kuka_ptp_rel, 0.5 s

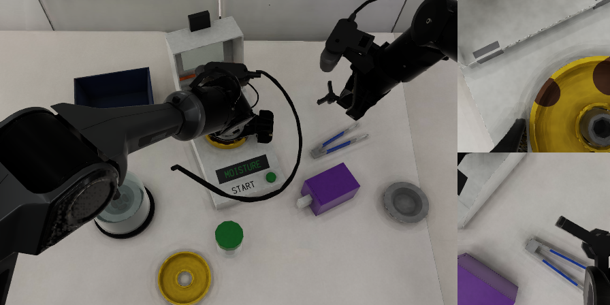R joints 4 111 -82 18 52 -65, 423 -179 141, 16 30 -94, 88 -48 0, 6. L joints -41 128 -89 27 36 -57, 416 14 61, 42 -2 -91, -6 -100 -1, 99. Camera 3 7 713, 49 1 -87, 1 -100 0

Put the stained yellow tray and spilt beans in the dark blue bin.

R: GRIP(0.0)
L: PTP_REL {A1 0.04, A2 0.11, A3 -0.18, A4 -0.07, A5 0.01, A6 0.20}
